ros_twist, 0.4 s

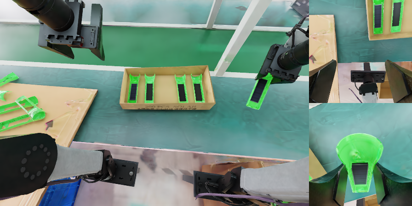R 375 -328 171, 46 -15 -87, -32 -95 0, 42. L 277 258 312, 44 1 -90, 3 -100 0, 87. Camera 23 28 549, 46 8 -88, 13 -99 -2

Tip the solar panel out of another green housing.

right_twist: {linear: {x: 0.034, y: -0.109, z: 0.010}, angular: {x: -0.05, y: -0.19, z: -0.05}}
right_gripper: {position: 0.000}
left_twist: {linear: {x: 0.000, y: 0.000, z: 0.000}, angular: {x: 0.00, y: 0.00, z: 0.00}}
left_gripper: {position: 0.087}
